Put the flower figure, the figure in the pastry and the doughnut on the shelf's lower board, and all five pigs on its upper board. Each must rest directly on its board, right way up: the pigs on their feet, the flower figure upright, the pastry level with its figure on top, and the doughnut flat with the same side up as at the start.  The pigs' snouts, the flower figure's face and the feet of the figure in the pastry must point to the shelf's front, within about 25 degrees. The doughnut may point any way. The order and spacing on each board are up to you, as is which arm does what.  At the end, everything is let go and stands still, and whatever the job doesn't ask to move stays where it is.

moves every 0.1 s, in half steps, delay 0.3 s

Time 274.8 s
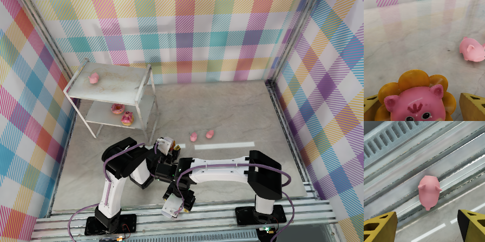C556 R493727296487594468410501543060 L485737373544529585589501454062

L500502498498500502488
L498502498498500502489
L500504498498500502490
L495498488498500502490
L487492477
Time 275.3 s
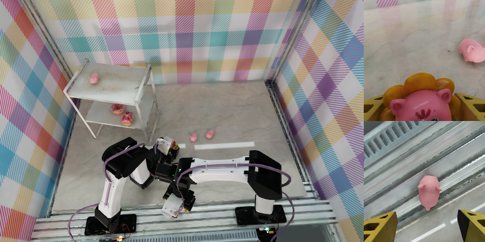C556 R493727296487594468410501543060 L485737373544529585589501454055

L473476450496504502490
L456458425494508504490
L448438425492516506490
L450426435492522504490
L447434447490524507490
L447456443483528511490
L427468444481520513490
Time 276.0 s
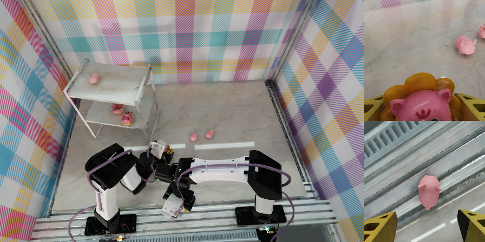C556 R493727296487594469410501543060 L475722364546528584588500452055

L409472445481514511490
L390472458484502507490
L385474471484496503490
L388472496484494501490
L391452518488494499490
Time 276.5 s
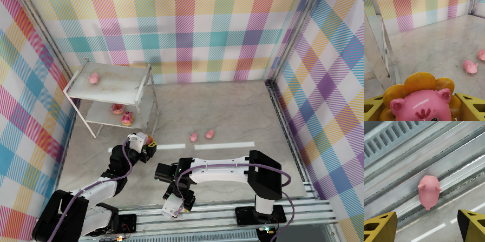C556 R493727296487594469410501543060 L455704362545524586588503454055

L396432534492498498490
L399428542494500498490
L409434545494502498490
L417436543494504498490
L440452541496506496490
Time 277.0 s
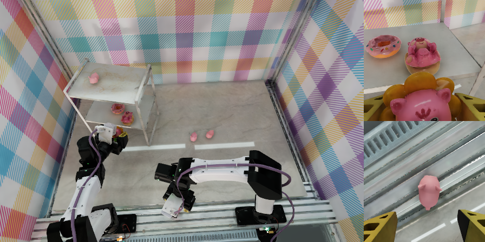C556 R493727296487594469410501543060 L422691370527528592596501471055

L456464540496506496490
L490502537496508496490
L510526541496510498490
L522548541498510498490
L525552546504508500490
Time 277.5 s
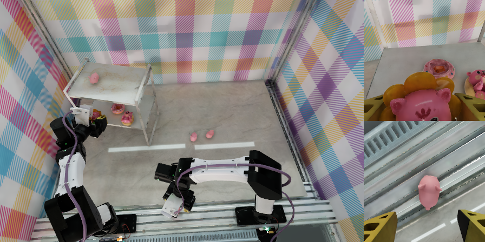C556 R493727296487594469410501543060 L408685380524530592597499475055

L520538533508504502490
L511532517508500502490
L506514504506498502490
L504502502506500502490
L506500500
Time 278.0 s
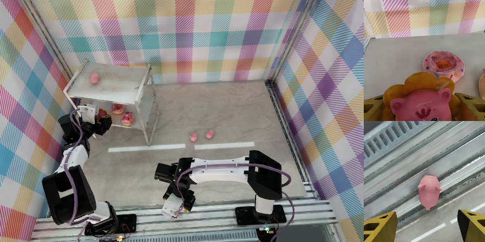C556 R493727296487594469410501543060 L410696387528531591596498471055

L508504498
L508506498
L508508496
L508508496
L506508496
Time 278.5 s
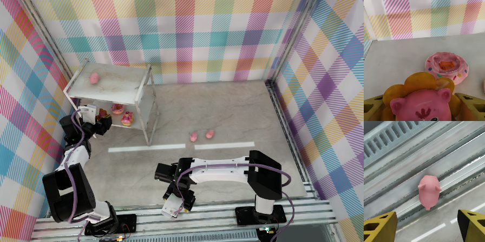C556 R493727296487594469410501543060 L410695387528529592596500471055

L502504498
hold
hold
hold
R498510498
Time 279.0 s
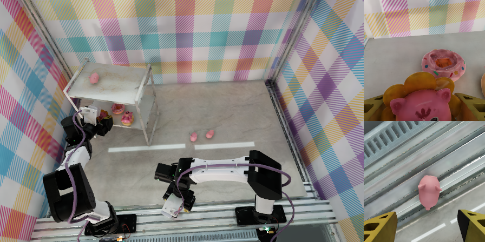C556 R493727296487594469410501543060 L411696387528529591596500471055

R496522496500504500500
R491546487498508502500
R481566481496512504500
R477566481496510506500
R471556482496510508500
R469534486497506510500
R469524486497504510500
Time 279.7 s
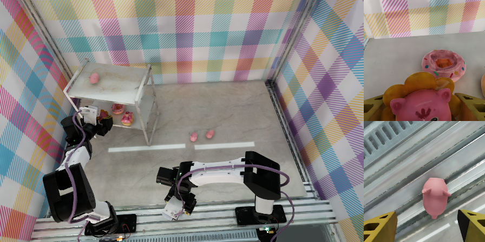C556 R495736294488594468412505547060 L411696387528529591596499471055

R475520485498500508500
R481520485498500506500
R487514487498500506492 L505500512
R488508491498500504492 L511500525
R488502493498500504489 L514500533
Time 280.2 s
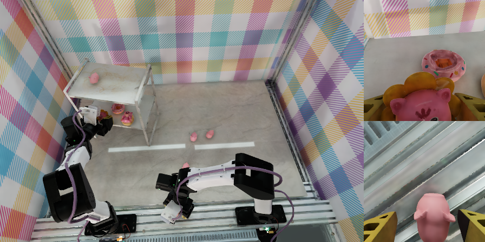C556 R492742293485594469413502550060 L411696387528529591596499471055

R488500493498498504493 L512496539502498500490
R490500493498498504490 L504496530
R490500493498498504493 L499496520
R492500494498498502466 L495496512
R494500494498498502469 L495496512
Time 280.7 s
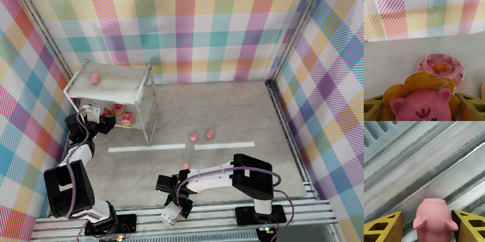C556 R492743292484594469414502550044 L414696391529528591595500470055

R500500492496498500483 L495496510
R500502492496498498489 L497496510
R500488494496498498489 L498496508
R500476498498500498489 L500496506
R497452512 L502496502498500498514
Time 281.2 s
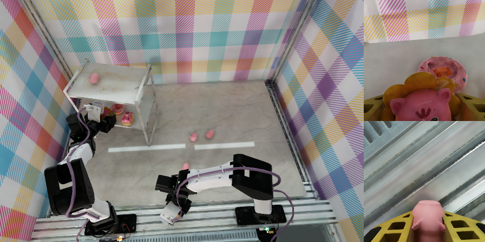C556 R490743292482593469413500550022 L413696391528528592596500471055

R494430528500506500490 L502498500498502498509
R482432563500512502490 L502500498498502498527
R481444595500518502490 L502502498498502500519
R476456637502526500490 L499504484498502500511
R475472659502528498490 L494502472
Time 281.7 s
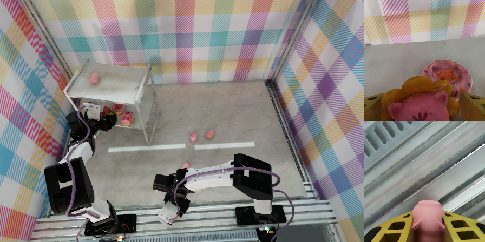C556 R487736295482593468415501552022 L413696393527529592596500472078

R479482665500528496490 L484500435
R485482665500528496490 L476496400
R491484666498528496490 L481494383
R497490664498528496490 L494494389504508502500
R508500649498526496490 L538502404498510502500
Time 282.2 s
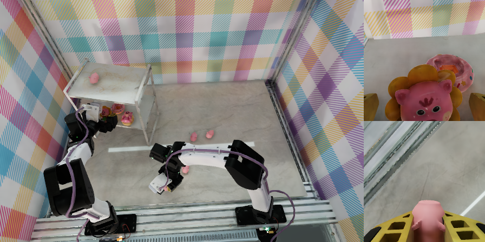C556 R479733324475593473427500568022 L409697387524530592597498475084

R517506631496524496490 L571512410492506502500
R520510597496518496490 L617512415486504501500
R518510573498512496490 L643516420480496503500
R516520541498506496490 L641526420476490503500
R515530521 L619540421472482500500
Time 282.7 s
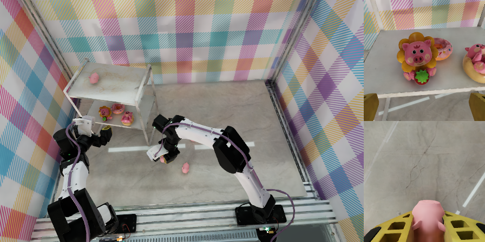C556 R477735355470593479443500582022 L420691368527529592596501472084

R513530513 L587554421472478502500
R513528515 L571560422472476504500
R511520517 L556562423478476505493
R509514517 L550558425484476507493
R509508517 L544562428488476507492
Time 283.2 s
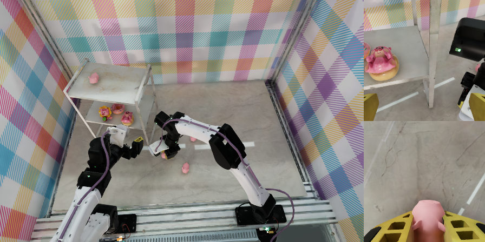C556 R477740356471593477444503583022 L451690353534536587593500463084

R511504517 L542560434492474508495
R511506517 L552574439494472506494
R511504515 L563586446496470506500
R511504515 L568604466498466506494
R507502510 L569598486506462498500
